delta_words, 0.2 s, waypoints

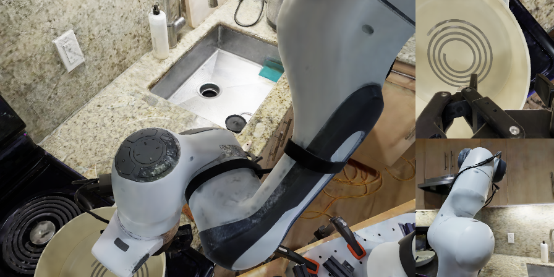R -109 609 169, -14 99 -2, 97 14 21, 67. Camera 939, 0 80 60, 100 0 0

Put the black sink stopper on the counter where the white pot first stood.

R right 35 up 44 away 9 tipaway 1 cw 1 tipright 3 open 15
